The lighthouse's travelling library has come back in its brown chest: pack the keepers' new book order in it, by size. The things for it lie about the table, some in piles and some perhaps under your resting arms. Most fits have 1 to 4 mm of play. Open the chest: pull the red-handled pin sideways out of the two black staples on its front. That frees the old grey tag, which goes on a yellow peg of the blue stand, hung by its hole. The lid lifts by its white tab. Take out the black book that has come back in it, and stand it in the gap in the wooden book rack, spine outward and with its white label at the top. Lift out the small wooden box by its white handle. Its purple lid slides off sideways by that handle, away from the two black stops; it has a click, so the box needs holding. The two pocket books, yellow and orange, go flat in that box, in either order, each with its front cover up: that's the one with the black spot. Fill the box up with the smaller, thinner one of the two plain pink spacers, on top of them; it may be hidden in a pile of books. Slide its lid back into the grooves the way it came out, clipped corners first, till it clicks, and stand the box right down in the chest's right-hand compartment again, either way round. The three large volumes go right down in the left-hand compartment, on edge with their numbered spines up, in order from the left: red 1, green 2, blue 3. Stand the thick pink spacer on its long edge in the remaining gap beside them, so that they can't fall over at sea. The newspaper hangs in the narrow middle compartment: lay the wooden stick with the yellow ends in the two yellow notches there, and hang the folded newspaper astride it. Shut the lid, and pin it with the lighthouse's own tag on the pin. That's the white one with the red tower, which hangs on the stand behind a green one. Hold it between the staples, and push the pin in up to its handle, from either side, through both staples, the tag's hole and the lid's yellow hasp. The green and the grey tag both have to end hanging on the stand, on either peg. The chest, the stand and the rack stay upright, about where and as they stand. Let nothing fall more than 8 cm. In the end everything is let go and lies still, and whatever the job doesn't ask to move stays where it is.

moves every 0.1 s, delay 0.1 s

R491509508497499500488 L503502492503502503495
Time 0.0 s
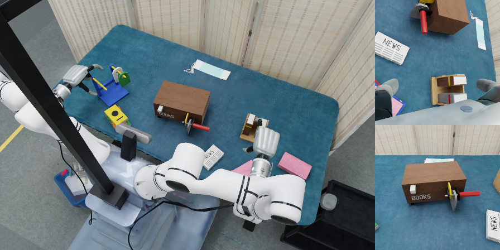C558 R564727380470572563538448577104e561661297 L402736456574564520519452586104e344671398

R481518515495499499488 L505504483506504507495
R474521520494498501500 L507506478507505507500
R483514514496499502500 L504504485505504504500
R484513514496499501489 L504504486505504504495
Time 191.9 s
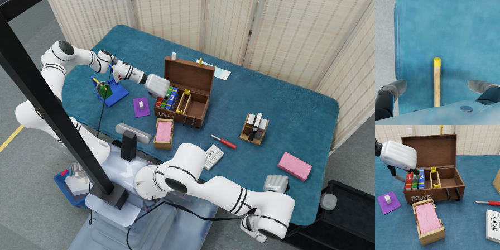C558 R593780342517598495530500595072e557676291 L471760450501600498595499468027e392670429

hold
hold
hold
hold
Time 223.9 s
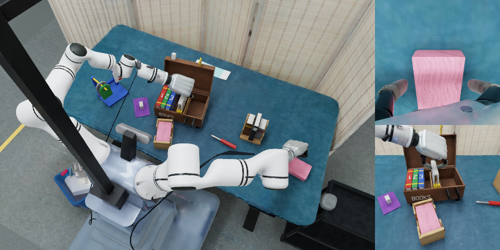C558 R618775378514599490557500582084e563676322 L500755452506598518595500469019e404673429

L500505500
L500507500
L501506500
L501506500
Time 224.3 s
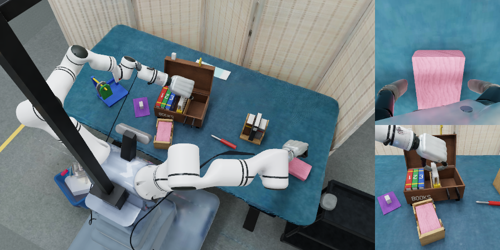C558 R618775378514599490557500582084e563676322 L500758452506598518595500469019e404675428

L500506500
L500505499
L500505500
L501507500
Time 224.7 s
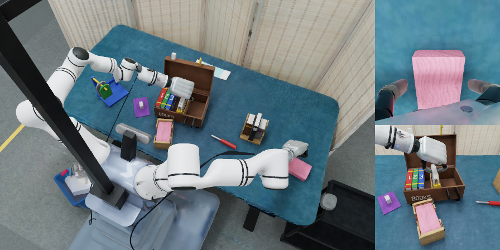C558 R618775378514599490557500582084e563676322 L500760452506598518595500469019e405677428

L500506500
L500505499
L500506500
L500506500
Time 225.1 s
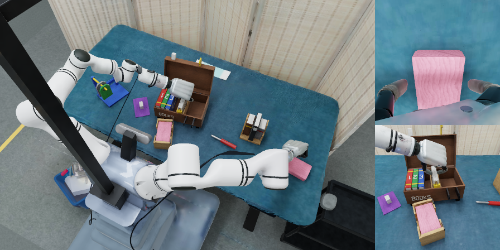C558 R618775378514599490557500582084e563676322 L500762452506598518595500469019e405679427

L500506500
L500507500
L500506499
L500503500
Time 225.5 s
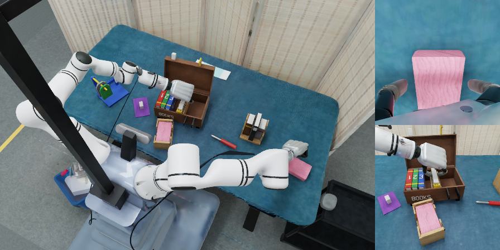C558 R618775378514599490557500582084e563676322 L500764452506598518595500469019e406681427

hold
hold
hold
hold
R500500500500500500514 L500501499500501500519
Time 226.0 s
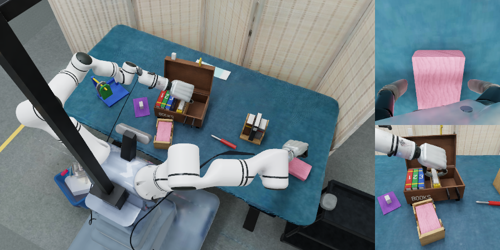C558 R618775378514599490557500582084e563676322 L500764452506598518595500469019e406681426

R500500500500500500514 L500500499500500500519
R500500500500500500508 L500500500500500500513
hold
L500491501
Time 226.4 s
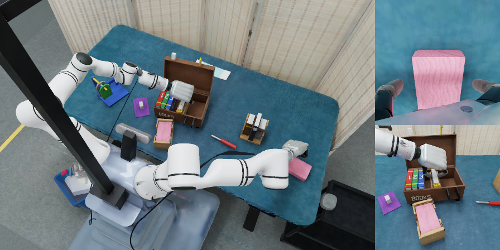C558 R618775378514599490557500582094e563676322 L500765452506598518595500469024e406680427

L500485499
L500484501
L501490502
L502491501
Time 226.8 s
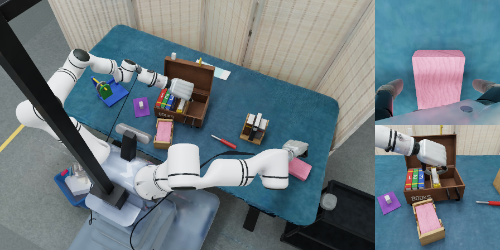C558 R618775378514599490557500582094e563676322 L499760452506598518595500468024e405677428

L501490501
L501489501
L501490501
L501491501
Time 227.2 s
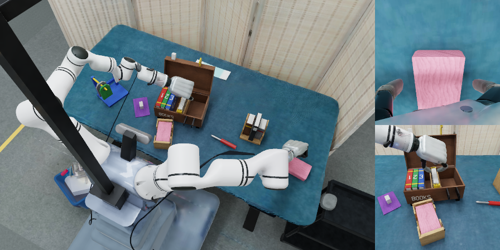C558 R618775378514599490557500582094e563676322 L499757451506598518595500468025e404675428

L501491501
L501492501
L501495501
L501498501
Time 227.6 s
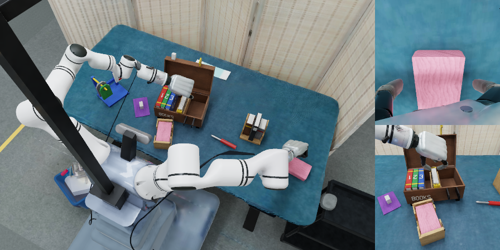C558 R618775378514599490557500582094e563677322 L499755452506598518595500468025e404673429

L501498501
L501498501
L501498501
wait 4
R501505500
R502511499
R501513499
R501512497
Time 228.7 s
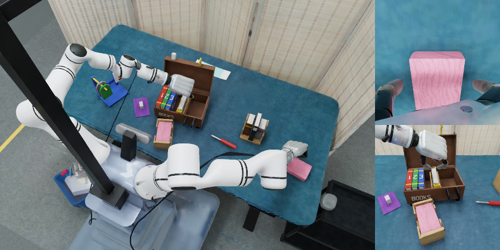C558 R618779378514599490557500582095e562679322 L500755452506598518595500469025e404673429

R501510498
R501509498
R501506498
R501504498
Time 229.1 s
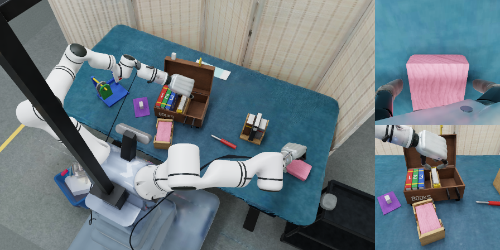C558 R618782377514599490557501582095e561682323 L500755452506598518595500469025e404673429

R501502499500500500460
R500501499500500500460
R500500499500500500460
R500500499500500500460
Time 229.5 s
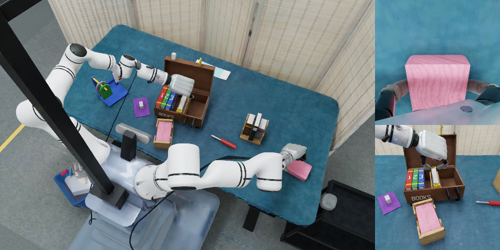C558 R618782377514599490557501582075e561683323 L500755452506598518595500469025e404673429

R500500499500500500460
R500500499500500500460
R498486499501501500490 L508487481502503493509
R496472500501502501490 L516475463504507486509
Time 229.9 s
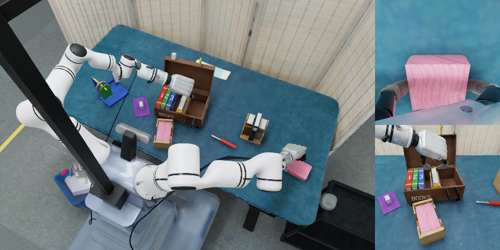C558 R617781377513599489557501582075e561680322 L501753450510597521594497467028e401675428

R488471502502505504490 L516475459502506486510
R478477504502507507490 L514480468502503489507
R470483505502507509490 L513482471502502490505
R481487504502504505490 L509488479501502493500
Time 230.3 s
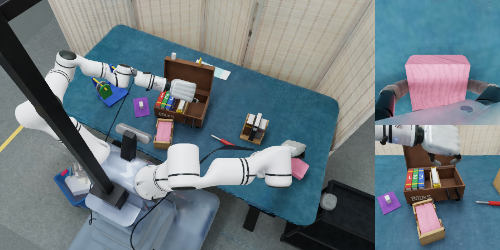C558 R609772377503599491563505577075e564670322 L507743436529593524590482460034e393682427

R482487503502505505490 L509488479501502493506
R475486503502507507490 L511484476503502492506
R471484506502508508490 L514481469502502490505
R481488504501505506490 L509488480501501493500
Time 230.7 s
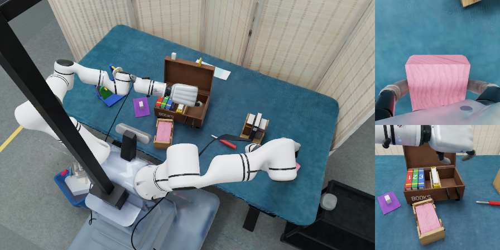C558 R600767378493600493570510571075e564662324 L512736427540588526586474456037e390689423

R481488505501505506490 L509488480501501493507
R476486506502506507490 L511484477502502492507
R470484509502507509490 L514480469502503490505
R481488506501505506490 L510487480501501493500e501521486
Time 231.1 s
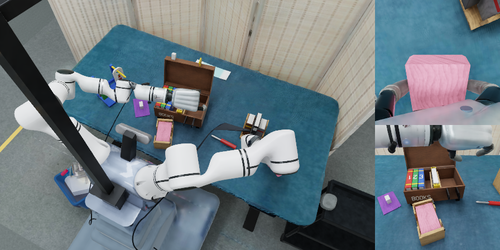C558 R590763379481598496574517565075e563656326 L516730418551582528581466453041e390698418

R482488507501505505490 L509488480500500493509
R477486508502506507490 L512483478503499491509
R471483512502506509490 L514479470501500490506
R481488509501505506490 L510486480500500493500
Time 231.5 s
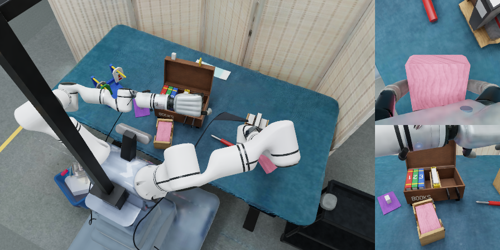C558 R581758382471596500578523559075e562650329 L521723408560575529577458452046e391706412

R480488510501505507490 L504495493
R475485511501506509490
R470482515502506510490
R469482516502507510490
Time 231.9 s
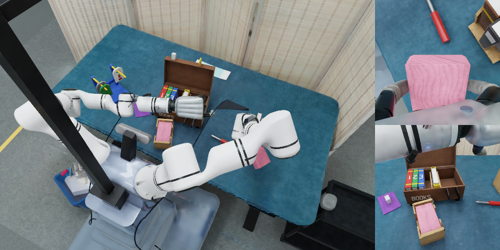C558 R571753386460592504579532552075e559643332 L522722407561573529576456452046e392709409

R470482516501507511490
R471482517502507510490
R473482520502507510490
R474482520502507511490
